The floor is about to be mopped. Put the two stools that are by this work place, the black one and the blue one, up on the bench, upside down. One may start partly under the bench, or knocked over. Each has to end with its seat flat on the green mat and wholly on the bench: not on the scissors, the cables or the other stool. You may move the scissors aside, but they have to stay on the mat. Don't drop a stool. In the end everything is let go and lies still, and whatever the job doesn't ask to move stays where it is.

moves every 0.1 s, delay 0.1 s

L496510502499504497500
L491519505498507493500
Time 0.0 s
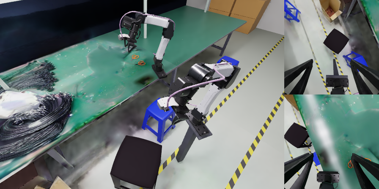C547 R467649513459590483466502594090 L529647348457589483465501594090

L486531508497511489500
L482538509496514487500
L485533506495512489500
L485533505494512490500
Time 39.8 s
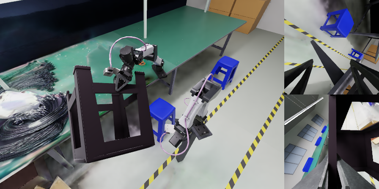C547 R465621374468520407446577535012 L558728376507583555509445583089

R488499530511507505490 L491523502498493491500
R490501528511506504490 L490522502498493491500
R491502525510505504490 L488522502498493491500
R490504523510504504490 L485522501497492492500
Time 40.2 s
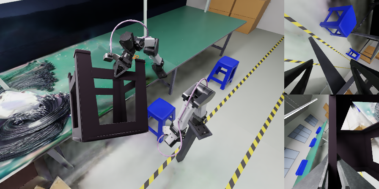C547 R464613388461527412447571546012 L557734378513583555499445584089

R489505522509504504490 L485523502497492492500
R489502523508504505490 L485523504497492491500
R488499524507505506490 L484524506497492491500
R487498523507505507490 L483524507497492491500
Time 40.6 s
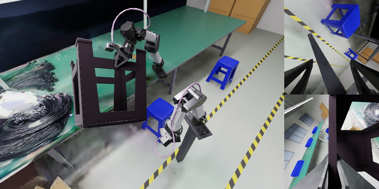C547 R465606401457532416448568552012 L554741380519583553490448585089

R485501521507505508490 L483525508497492491500
R482507519509505508490 L483526510498491491500
R480513516510505507490 L483526512498491491500
R478518516513504507490 L484527514498491490500
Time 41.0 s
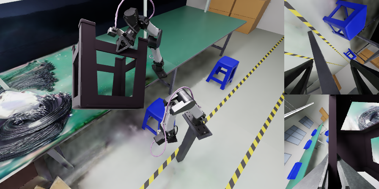C547 R466594416451529418446564555012 L550749383525583550481454587089

R477522516514504507490 L484527516498491490500
R476524515515504507490 L484527517498491490500
R476523517516504507490 L486528519498491490500
R476523518516503508490 L487529521498490490500
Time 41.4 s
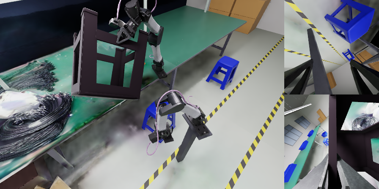C547 R465591430446532422446558561012 L545757388531582547473460588089

R474524517517503509490 L489529522498490490500
R471526518519503509490 L490529523498490490500
R469529518521502510490 L491530524498490489500
R465533515522502509490 L491530524497490489500
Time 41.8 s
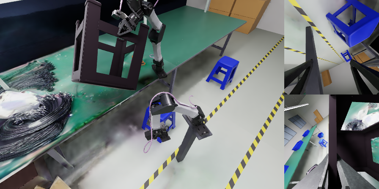C547 R465587446439533428446549568012 L541767394536581546465466587089

R462539514524502508490 L493531525497490489500
R459542513526502508490 L496530526497489489500
R457546510527501507490 L498530526497489489500
R453549510528501506490 L499529526497489489500
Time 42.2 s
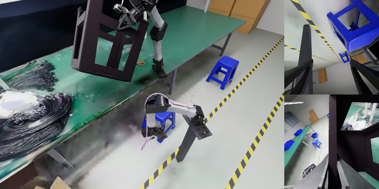C547 R463586460432536436447536576012 L538776401540581544458474587089

R450551510529501505490 L499529526496489489500
R448550511529500505490 L499529526496489489500
R447551512530500504490 L501529525496489489500
R447551514530499503490 L503529525496489489500
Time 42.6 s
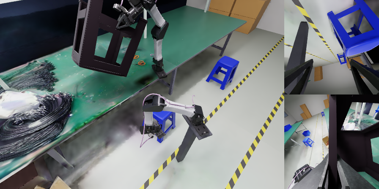C547 R458590473427541446450522584012 L536786409543580542450482585089

R447551515530499503490 L505528524496490489500
R448552517530498502490 L506528525496490489500
R448553520530498501490 L506528525496490489500
R447551521529498500490 L508527524496489489500
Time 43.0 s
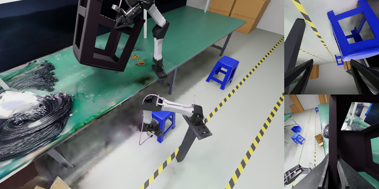C547 R454595484424547456454508588012 L534795417545579541444489582089

R448551523529498499490 L510527524495489489500
R448552525529497498490 L512527524495489488500
R450554527529496496490 L511527524495489489500
R452554528528496494490 L511526523495489489500
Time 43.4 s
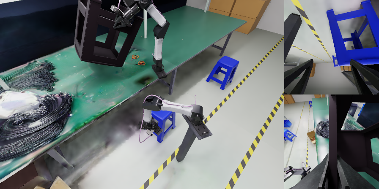C547 R450599496421551465458496591012 L534803426546579541438496578089

R454554527526496493490 L513523520495490489500
R456553524525495493490 L513521516495491490500
R457552520523495492490 L514517513496492490500
R459549512520494493490 L514512507497493490500
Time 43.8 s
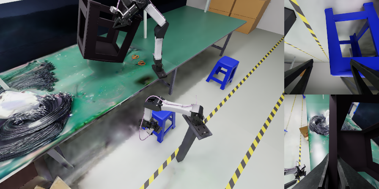C547 R448603506422557474460487591012 L534810432546579540433501574089

R460546510519494493490 L515510504497493491500
R460544509518493493490 L515509503497494491500
R459542509517494494490 L516509503497495492500
R459542510517494494490 L515510503498496493500
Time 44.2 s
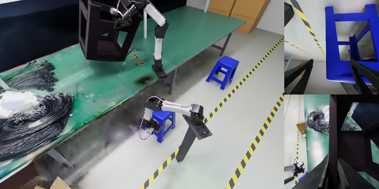C547 R448605509423559475459485590012 L534812435547579540430505571089

R459542510517495493490 L515508502498497493500
R459543511516495493490 L514509502499497493500
R459543511516496493490 L513509502499497493500
R459543510516496493490 L514507500499497493500
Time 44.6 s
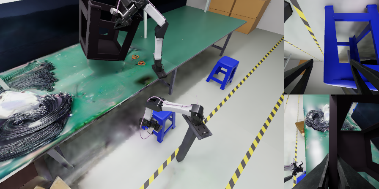C547 R448606511423560476459483590012 L534814437547578541429506570089

R459543507516495493490 L516505498499497493500
R459542505515495493490 L516504497499498493500
R459541505515495493490 L515504496499498494500
R459541505514495493490 L515504496499499494500
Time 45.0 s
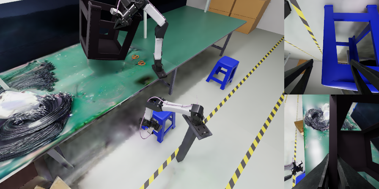C547 R448606512424560477459482589012 L534814437547578541428507569089

R459541505514495493490 L515504496499499494500
R458540504514496493490 L513503496499499495500
R459538504513496494490 L509501497499499496500
R461533503512497495490 L503500499
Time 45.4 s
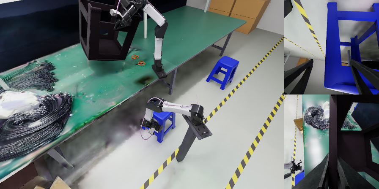C547 R446610513427564478456481588012 L538815436550576540428512568089

R467524503509497498490 L500499501
R474510502507498502490
R483496501504499506490
R488485501502500509490
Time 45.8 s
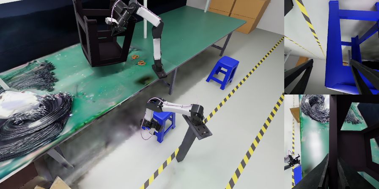C547 R440621513434573480451479585012 L538815436551576541428512568089

R490482501501501509490
R490483501500501509490
R490482500499502509490
R490483499498501509490
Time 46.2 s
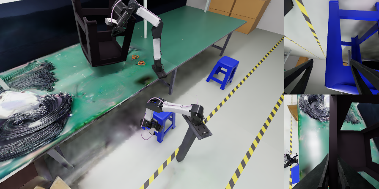C547 R440621514434573482451476584012 L538815436551576541428512568089

R490483498498501509490
R490483499498501509490
R490483498498500509490
R490483499498501509490
R490484498498500508490
R490485498498500508490
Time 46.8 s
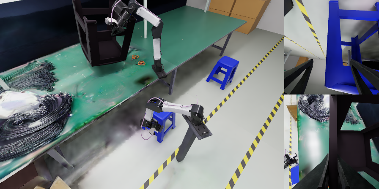C547 R440620514433572483452476585012 L538815436551576541428512568089

R490486499498500508490
R490489498499500507490
R490490498499499507490
R490490498499499507490
